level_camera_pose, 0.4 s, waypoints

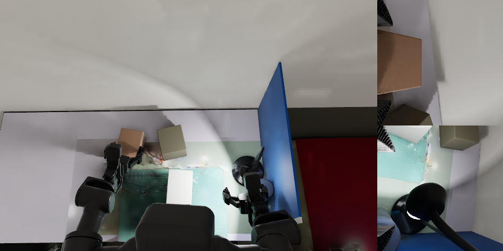R 187 1252 244, -10 81 58, 99 1 16, 105. L -271 1361 447, 13 58 80, 99 0 -17, 105. Camera 1456, -1 93 37, 100 1 0
R547813311490581558599501516105 L432840362513558580599500483105

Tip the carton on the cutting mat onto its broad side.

L432834359513558580599501483105
